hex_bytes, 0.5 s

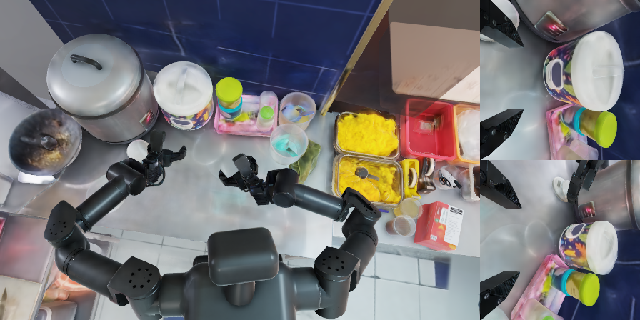R -27 1221 388, -42 67 62, 83 0 56, 103. L -278 1254 485, 14 72 68, 98 1 -21, 103. Camera 1452, 1 95 31, 100 -1 0

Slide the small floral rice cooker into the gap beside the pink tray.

8008008008008008000007FC803801800800800011
